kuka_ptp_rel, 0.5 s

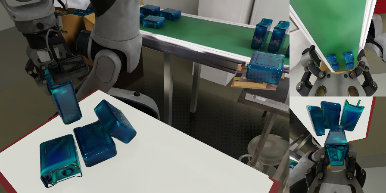R joints -50 58 18 -114 40 0 55, 85 -586 206, 1 1 -100, -60 -80 -1, 53. L joints 141 0 -150 -125 -2 3 -84, 296 352 196, 6 -6 -100, -51 -86 2, 121. Camera 437 -924 501, -29 74 -61, 94 33 -5

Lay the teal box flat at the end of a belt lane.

R: PTP_REL {A1 -0.71, A2 3.68, A3 9.27, A4 -8.85, A5 5.02, A6 5.26, A7 3.61}
R: GRIP(12.1)
L: PTP_REL {A1 -0.40, A2 -1.67, A3 -0.24, A4 -3.00, A5 -6.07, A6 -3.94, A7 7.17}
